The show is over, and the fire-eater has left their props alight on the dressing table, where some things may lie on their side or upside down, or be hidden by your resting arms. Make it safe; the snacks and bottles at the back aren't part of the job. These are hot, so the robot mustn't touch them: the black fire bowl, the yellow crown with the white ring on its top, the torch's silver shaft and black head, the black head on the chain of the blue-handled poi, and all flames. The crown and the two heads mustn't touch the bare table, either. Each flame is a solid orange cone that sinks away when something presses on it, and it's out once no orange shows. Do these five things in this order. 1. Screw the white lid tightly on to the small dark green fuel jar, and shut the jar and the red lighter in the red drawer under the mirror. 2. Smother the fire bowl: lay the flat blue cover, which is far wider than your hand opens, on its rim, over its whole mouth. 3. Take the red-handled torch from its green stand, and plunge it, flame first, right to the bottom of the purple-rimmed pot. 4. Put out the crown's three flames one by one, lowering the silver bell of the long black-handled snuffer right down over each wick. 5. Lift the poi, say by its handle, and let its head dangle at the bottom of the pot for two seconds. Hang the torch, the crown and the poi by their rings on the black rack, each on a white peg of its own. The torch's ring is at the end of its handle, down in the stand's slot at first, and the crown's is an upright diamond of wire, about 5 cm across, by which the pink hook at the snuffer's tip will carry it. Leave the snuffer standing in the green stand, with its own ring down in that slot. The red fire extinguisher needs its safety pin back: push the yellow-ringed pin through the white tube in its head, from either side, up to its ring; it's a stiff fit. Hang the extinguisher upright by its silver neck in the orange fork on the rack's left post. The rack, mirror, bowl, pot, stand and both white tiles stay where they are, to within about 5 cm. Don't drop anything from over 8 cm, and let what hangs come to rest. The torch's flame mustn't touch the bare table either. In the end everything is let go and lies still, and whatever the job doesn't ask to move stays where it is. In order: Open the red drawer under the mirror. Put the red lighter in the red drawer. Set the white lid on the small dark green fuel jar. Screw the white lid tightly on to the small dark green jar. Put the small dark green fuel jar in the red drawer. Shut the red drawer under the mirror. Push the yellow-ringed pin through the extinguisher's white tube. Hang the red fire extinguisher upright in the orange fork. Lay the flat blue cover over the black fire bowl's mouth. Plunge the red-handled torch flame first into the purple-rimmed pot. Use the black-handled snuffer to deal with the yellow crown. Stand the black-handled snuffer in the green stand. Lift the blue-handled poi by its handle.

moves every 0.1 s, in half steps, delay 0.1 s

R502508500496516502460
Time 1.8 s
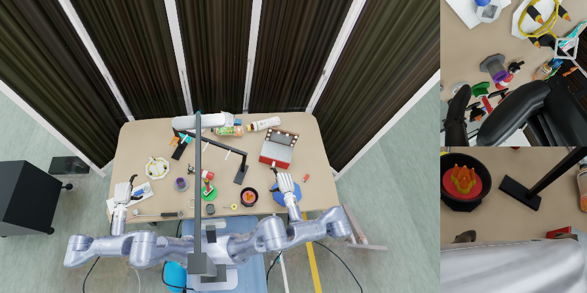C561 R563801363442573536503458591102e604729291 L390794352563558552478450583099e370728274

R506516500492530505460
R506520498489538511471
R508520499489538509487
R506518500489538509500
R506518500489538509500
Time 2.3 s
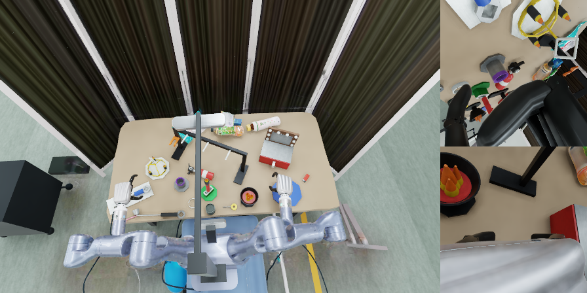C561 R564806363450575545529466589048e602737288 L390794352563558552478450583099e370728274

R506518500491538509500
R508520499491538509500
R508520501489538509500
R506518500489538509500
R504518500491538509500
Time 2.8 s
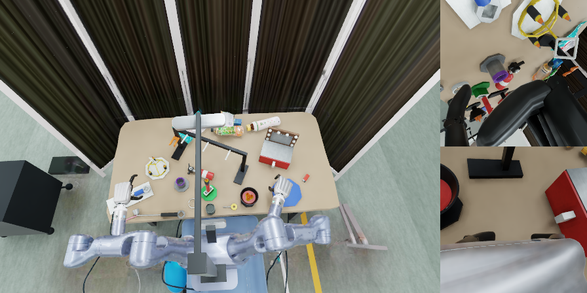C561 R567811363462577552559476577048e594752289 L390794352563558552478450583099e370728274

R504520500491538507500
R506520500489538507500
R506520500489538507500
R506520500489538507500
R504520498489538507500
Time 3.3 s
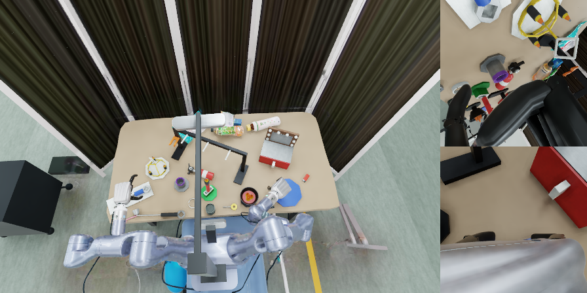C561 R568816363476580555583487555048e581765294 L390794352563558552478450583099e370728274

R506520498491538507500
R506520498489538507500
R504512500494522504500
R502510500496518504500
R506514498494524504500
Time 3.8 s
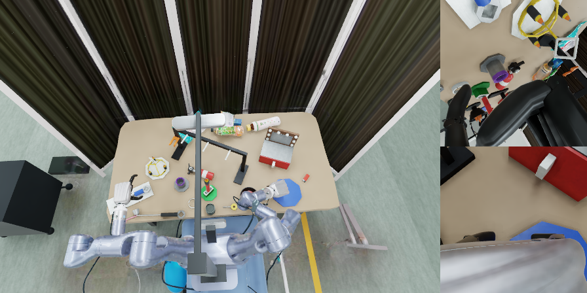C561 R570820363488583554595494531048e568771301 L390794352563558552478450583099e370728274

R502514498494524504500
R502512498492522505500e477492538
R504512498492524505500e481488543
R506512500492524503500
R502508500496514502500
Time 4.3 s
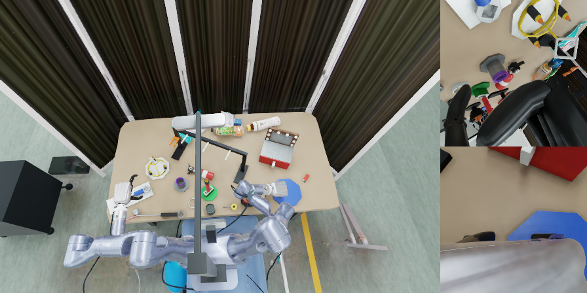C561 R571824363496586551599499510048e562770308 L390794352563558552478450583099e370728274

hold
Re503494508
Re503494508
hold
hold
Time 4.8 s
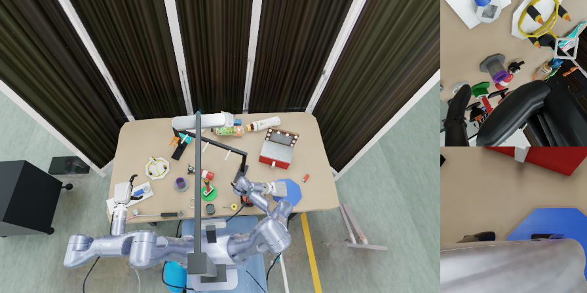C561 R571824363497586550600500506048e561769311 L390794352563558552478450583099e370728274

hold
R520504522
R541506543
R537504543
R537504543
R542508549e519468534
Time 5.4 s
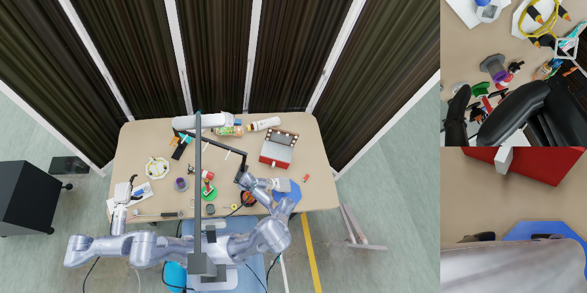C561 R578825370498587550600499506048e563766313 L390794352563558552478450583099e370728274

R539504545e517468533
R531514539
R529526536
R519524515
R504516496
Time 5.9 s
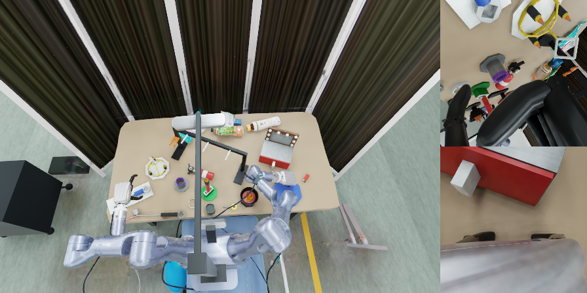C561 R587829379498587550600499506048e565762318 L390794352563558552478450583099e370728274

R501510466
R502504448e532504472
R505502434e539502469
R507502432
R505502430
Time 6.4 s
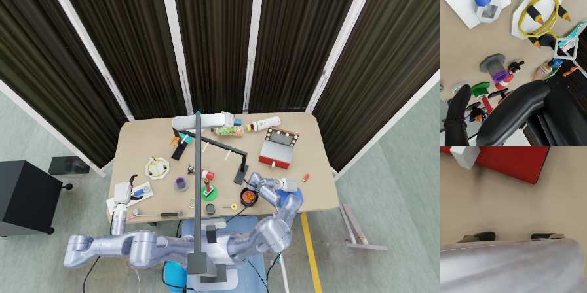C561 R587831369497586551600500506048e571763313 L390794352563558552478450583099e370728274

R507502434
R505502458
R502502470
R502500470e515496491
R502488478e516490499
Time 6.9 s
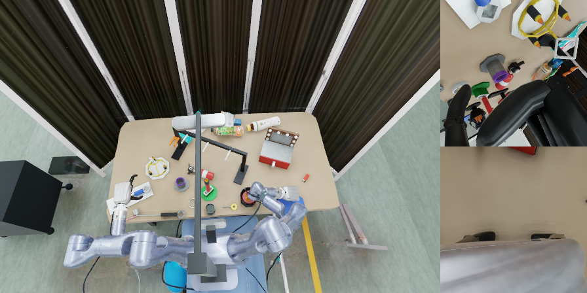C561 R588831358497586550600500506048e576765305 L390794352563558552478450583099e370728274

R503474488
R500460496
R502454496
R502470498
R500490500
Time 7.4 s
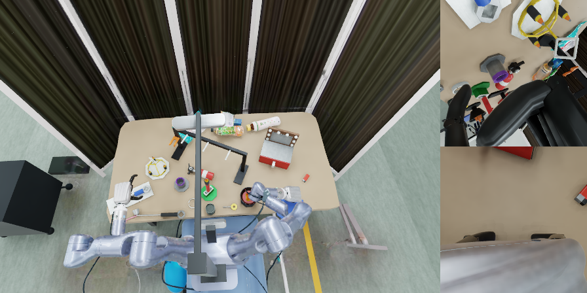C561 R589823355497587550600499506048e579762306 L390794352563558552478450583099e370728274

hold
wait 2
R486496523510510503494
R473492544522518506494
R466492554526518506500
R470490552526518504500
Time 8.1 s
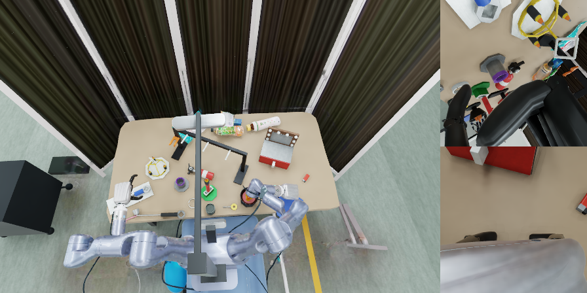C561 R585821361500581558600502498043e575763309 L390794352563558552478450583099e370728274

R468490554526520504500
R468492554526520504500
R466492556526518504500
R468492552524516504500e461488537
R479494533516510503500e482484529
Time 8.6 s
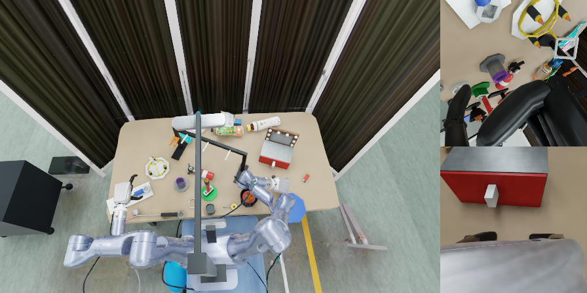C561 R577819374509565575598508481043e563765316 L390794352563558552478450583099e370728274

R486496525512506503500
R488496527512510503500
R482496529512508503500
R484496523512508503500
R491498513506504500500e491486517
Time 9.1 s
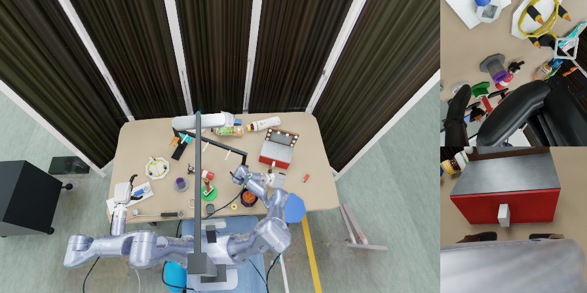C561 R573817382514556582596514474043e557762322 L390794352563558552478450583099e370728274

R493498512504502500500e495484518
R495498514506504500500
R493498513506504500500
R493500513506504500500
R493500513506504500500
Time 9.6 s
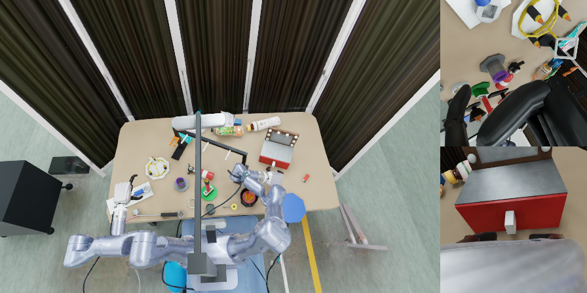C561 R571817385517552584594516471043e554760325 L390794352563558552478450583099e370728274

R493500510506504502500e495484516
R498498506e501486512
hold
hold
hold
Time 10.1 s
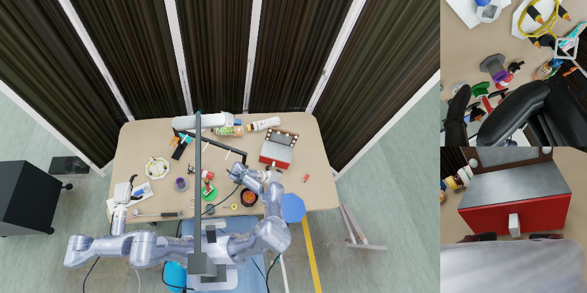C561 R570817386518549585593518469043e552758327 L390794352563558552478450583099e370728274

R505508514500498498500
R506514525
R504514526
R502512520
R499508512
R499508508
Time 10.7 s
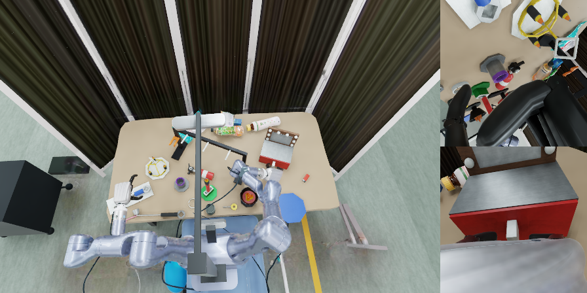C561 R572819391518549585594517470043e549757329 L390794352563558552478450583099e370728274

R499508510e491486513
R499510512e489484513
R501506514
R503506512
R502504506
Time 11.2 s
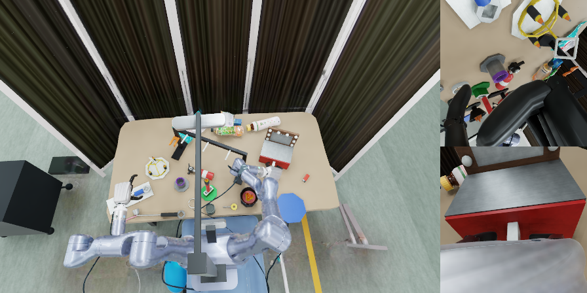C561 R572821394518549585594517470043e547755331 L390794352563558552478450583099e370728274

R498504500
R498504498
hold
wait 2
R498502498498500500460
R498502498500500500460
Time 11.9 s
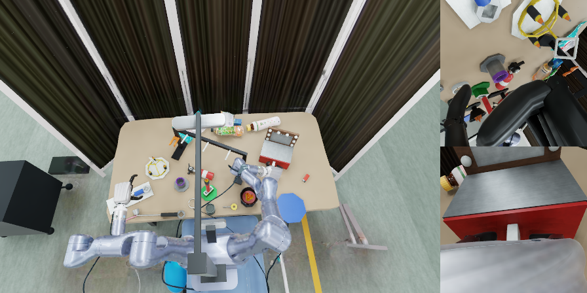C561 R572821395518549585594517470027e546754331 L390794352563558552478450583099e370728274

R498500502500500500492
R498500502500500500492
R498500502500500500492
R488500475
R480500448
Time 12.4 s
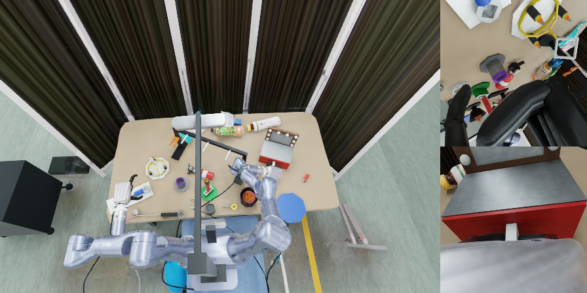C561 R572821394519550585594516470013e546755330 L390794352563558552478450583099e370728274

R477502436
R479502440
R487502463
R488502469e512498499
R487502467e514496501
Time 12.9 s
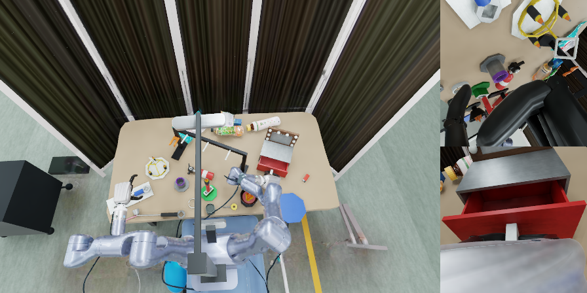C561 R568821381519549585594516469013e552759326 L390794352563558552478450583099e370728274

R488502469
R490502475
R491502481
R493502483e505490508
R493502485e505486512
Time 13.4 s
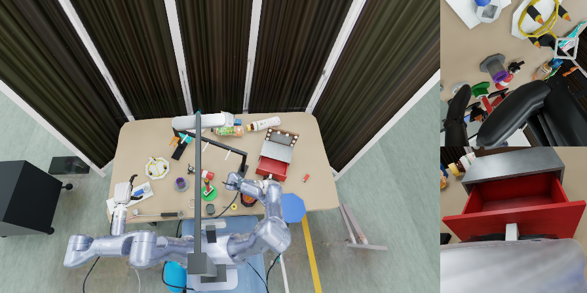C561 R566821375519549585594516470013e553760325 L390794352563558552478450583099e370728274

R493502485
R493502485
R493502483
R493502487e501488510
R496502494e501486512
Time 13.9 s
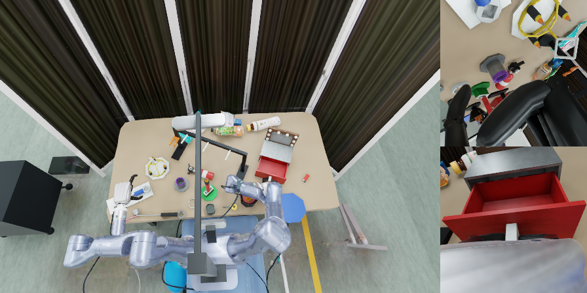C561 R565821371519549585594516469013e554758326 L390794352563558552478450583099e370728274

hold
hold
hold
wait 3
R498502500500500502535 L500500500500500500475
R498502500500500502535 L500500500500500500475
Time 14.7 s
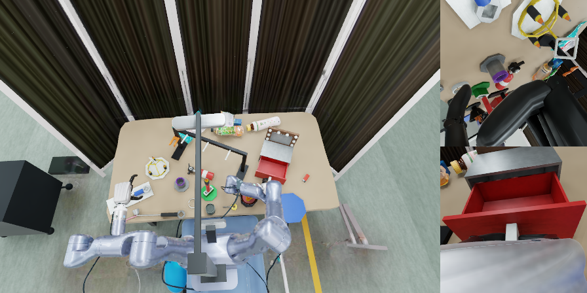C561 R564821371519549585594517470018e554757328 L390794352563558552478450583086e370728274

R500500500500500500520 L500500500500500500492
R504496500500502498506
R504496500
R502496502
hold
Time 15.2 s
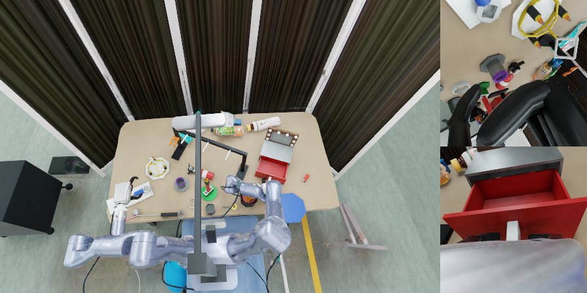C561 R564822371518550585594517470037e554757328 L390794352563558552478450583075e370728274

R503472484498496496500 L520508498501512508500
R504446468497490492500 L539514493501524518500
R512454475499494490500 L533512494501518512500
R519472483495486484500 L533512494501518512500
R523476486490476477500 L545518491502526520500
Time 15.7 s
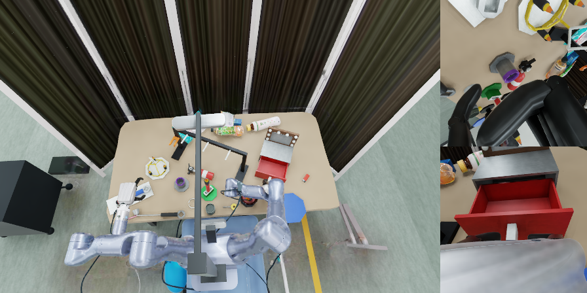C561 R564815366516551584596512475037e557754329 L396796351563564544493448585075e370729276

R529478486488474473500 L553518490502532522500
R529482490490474473500 L553518492500530520500
R529486492490472475500 L551520492500530522500
R529486492488472475500 L551520490502530522500
R529486492488472473500e491484511 L551520490502530522500
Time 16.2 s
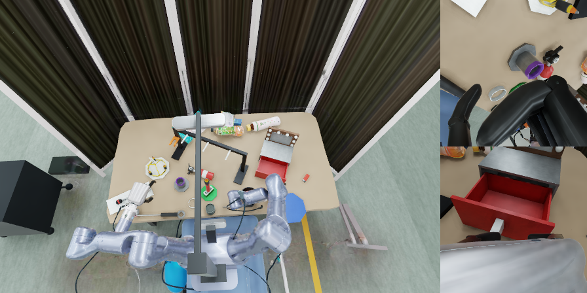C561 R571812362507558581599489499037e557748333 L409800349559575529526448582075e371730281

R527486492490472473500 L553520490500530520500
R525488492490472475500 L553520490500532520500
R525488494490472475500 L551520490500532522500
R525488494490472475500e481494509 L549520492500530522500
R525488494490472475500e477496508 L551518490500530522500
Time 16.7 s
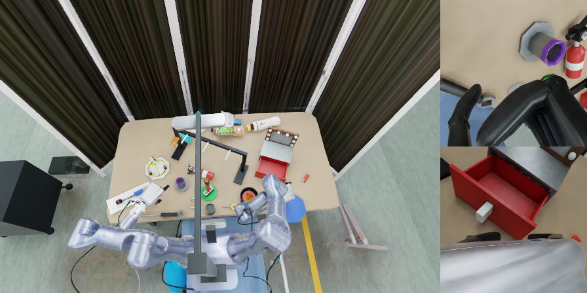C561 R578810359502566575592469525037e556747334 L422806346549586515557455569075e372729289

R525490492488470475500 L551518490502530522500
R523490492488470477500 L551518490502530522500
R523490492490472477500 L551518490500530522500
R523490492490472475500e472514496 L551518490500530522500
R521494494488470475500e466518495 L551518490500530522500
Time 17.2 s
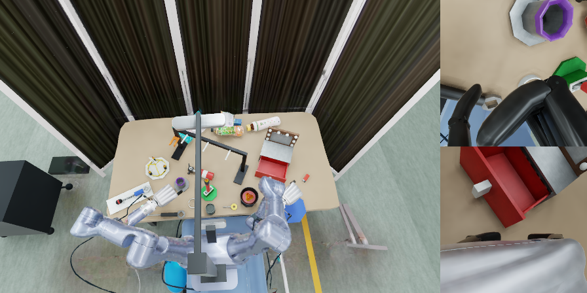C561 R585807356500574567574454550037e554748334 L435810344533594506581469550075e375725299

R520494498488470475500 L551520490500530522500
R518498499488472477500 L551518490500532522500
R516502499488472477500e481528483 L551518490500532522500
R514504503490470477500e479530480 L549518490502530522500
R516506503488470475500 L551518490502530522500
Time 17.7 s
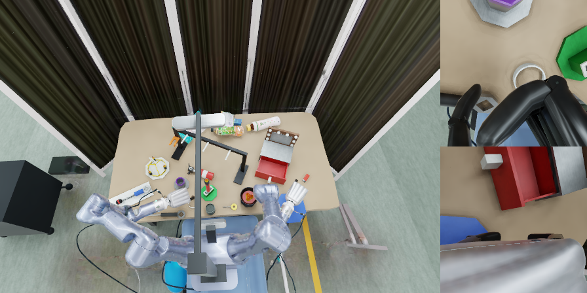C561 R591807355502581558547448571037e549754331 L448815342514599501596487525075e381721310

R514508505488472477500 L549516490500528520500
R512512507488472477500 L547516492501526518500
R511514509488472477500 L527510494499514510500
R511516509488472477500 L510502497
R509518511488470479500
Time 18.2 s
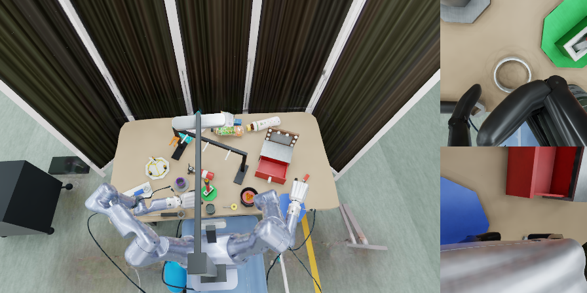C561 R596809356508586550516450585037e550760325 L458819340500600500600500506075e387718318

R509518509486470479500
R509518509486472477500
R509518509488472477500
R509520509488472479500
R510520507486472479500e533500488
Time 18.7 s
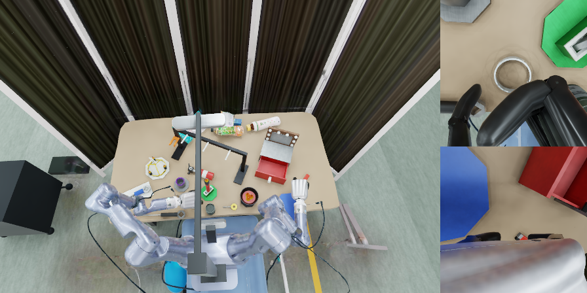C561 R600813359517589542483460590037e554764320 L458819340500600500600500506075e387718318

R509518509486472479500e535496493
R511514509488472479500
R511516509486472479500
R512518507486472479500
R504512504493484487500
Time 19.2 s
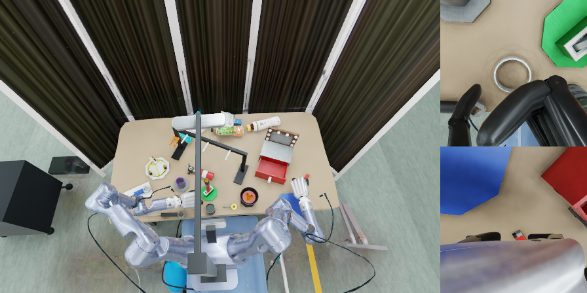C561 R604817361527589537455478586037e561764317 L458819340500600500600500506075e387718318

R504510502493486489500e520490502
R504512504491482487500e524486504
R506510504491482489500
R504512502491484487500
R506512504491484485500
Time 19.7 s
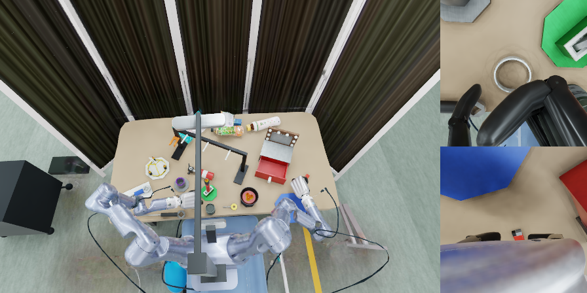C561 R607819363534587535441491580037e566763316 L458819340500600500600500506075e387718318

R504512504491482487500
R502508502493486491500
R500504498496494498500
R496502498
R496502498
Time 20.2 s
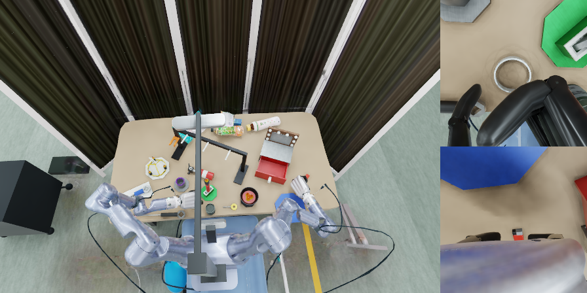C561 R608821364538586534433500574037e568762315 L458819340500600500600500506075e387718318

R494504498
R494504498
R496502498
R496502498
R494502498
R494502498
R494502498
R494502498
R494502500
R496502500
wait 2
R516506521
R535512543
R537508537
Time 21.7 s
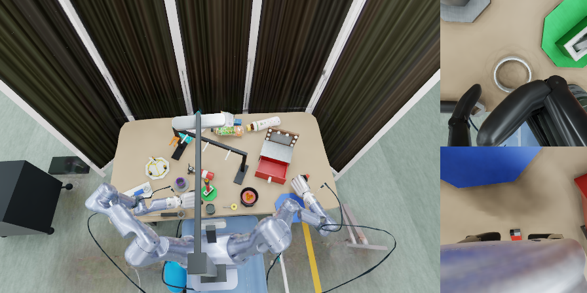C561 R610822367537586534432500574037e570762315 L458819340500600500600500506075e387718318

R528516526
R524522524
R525520520
R521514516
R513508509
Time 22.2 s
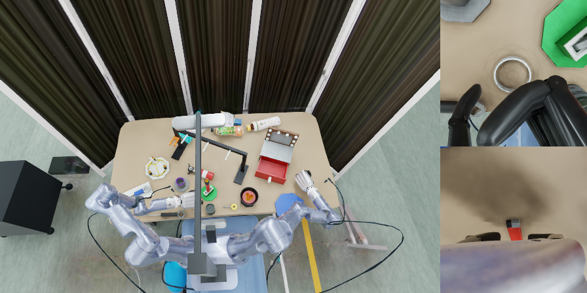C561 R617826374537586534433500574037e578759311 L458819340500600500600500506075e387718318

R506512502
R502516500
R500516498
R502514498
R502516498
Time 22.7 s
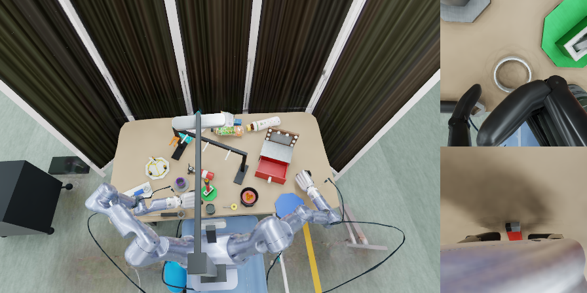C561 R618829375537586534433500574037e581759307 L458819340500600500600500506075e387718318

R502516498
R502510498
hold
hold
hold
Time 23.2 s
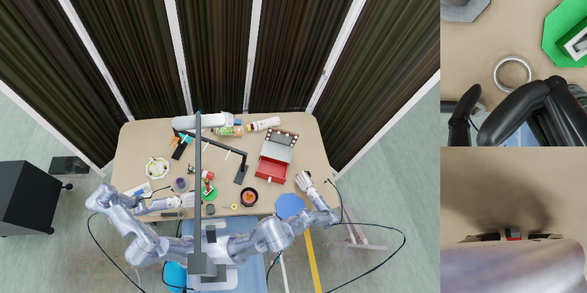C561 R618831375537586534433499574037e583759304 L458819340500600500600500506075e387718318

hold
R500502498498502502460
R500502498498502502460
R498500502500500500487
R496500502502498500487
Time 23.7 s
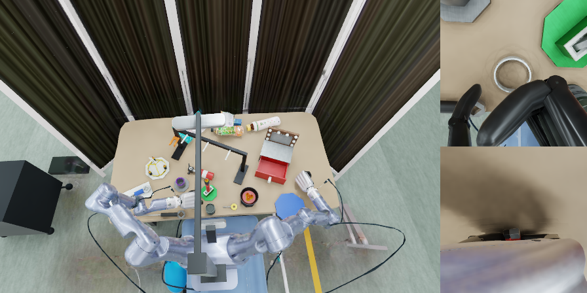C561 R618831375537587533433500575018e582759305 L458819340500600500600500506075e387718318

R496500502502498500487
R490464501496498502490
R480430504492496503490
R444410526488486505490
R426418526477482508490
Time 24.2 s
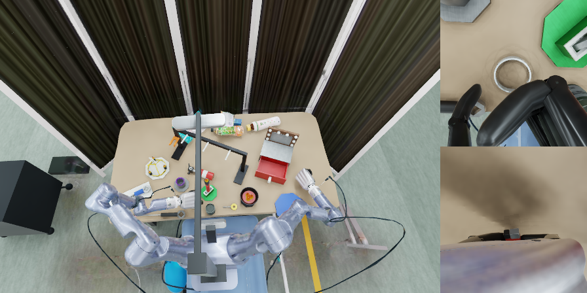C561 R616823375535589529432502573018e577757314 L458819340500600500600500506075e387718318

R419420530475480508490
R418424528475480508490
R422444522479480506490
R430460519483482507490e473454540
R433470513483484509490e477454534
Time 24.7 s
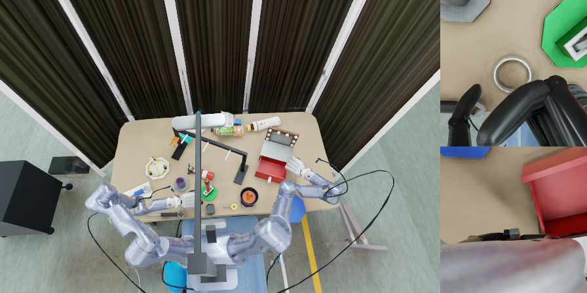C561 R596806381524596514421511560018e566747331 L458819340500600500600500506075e387718318

R437476515485486509490
R443486512489488509490
R453492508493488508490
R461494505494490506490
R468494504494492504490
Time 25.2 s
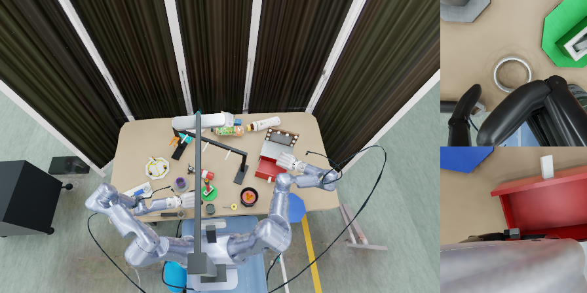C561 R583803383517598505414512550018e561740336 L458819340500600500600500506075e387718318

R478494504498494504490
R482500505
R484504503498498504490e496488506
R482506503496496504490e496486506
R484504503
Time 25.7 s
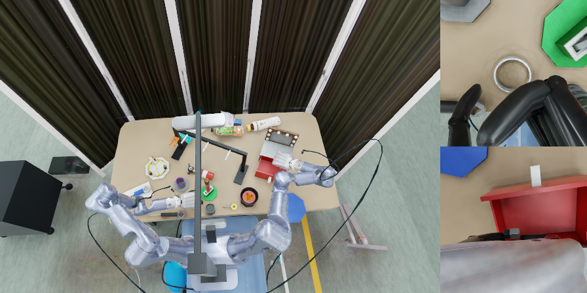C561 R578803384514599503412512547018e560739337 L458819340500600500600500506075e387718318

R484504503500496504490
R484506503
R490504501
R494500502
R496498502
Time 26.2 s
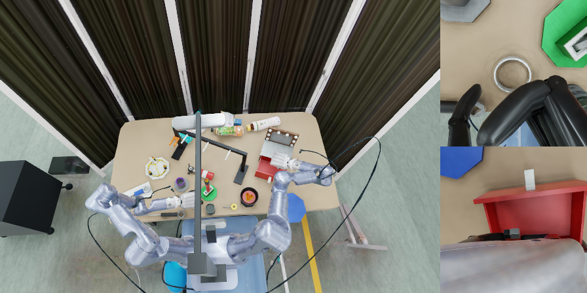C561 R576804384513599502411511545018e559739337 L458819340500600500600500506075e387718318

R496498502
R496498502
R496498502
R496498502
R496498502
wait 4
R500530500498500500490
R500556500
R504546498
R504536498
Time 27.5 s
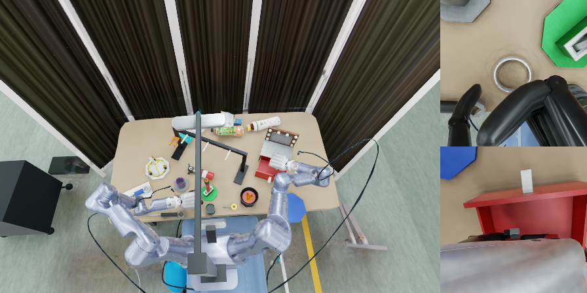C561 R575810385512599501411511544018e560741336 L458819340500600500600500506075e387718318

R502536500
R502538498
R504530500
R504524500
R502520498
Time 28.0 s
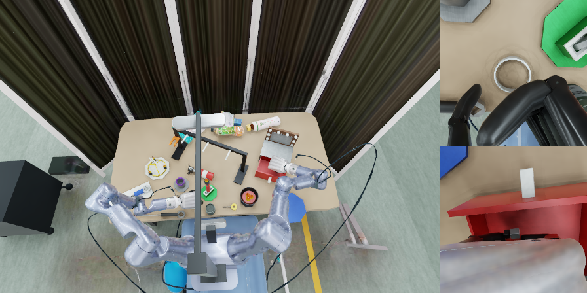C561 R575818385512599501411511544018e562745334 L458819340500600500600500506075e387718318

R502518500
R502516498
R502516498
R502516500
R502512500
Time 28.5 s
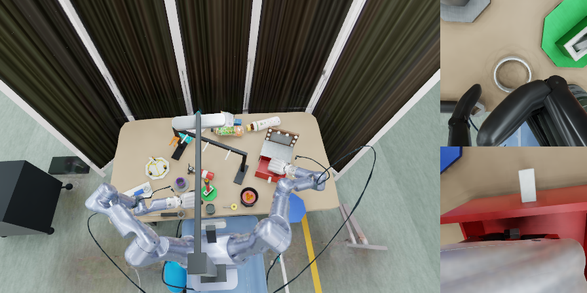C561 R575823385512599501411511544018e563746332 L458819340500600500600500506075e387718318

R504506500
hold
hold
hold
hold
